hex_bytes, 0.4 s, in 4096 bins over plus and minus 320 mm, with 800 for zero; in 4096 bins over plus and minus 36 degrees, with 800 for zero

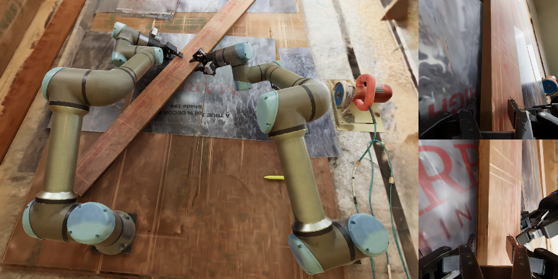R -85 953 919, -74 58 34, -49 -81 33, 46. L -166 958 977, 85 53 1, 51 -81 -29, 47. Camera 992, -1 88 47, 100 1 0

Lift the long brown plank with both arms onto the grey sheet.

7FE80580180080080078F7FB8028008008008007A3
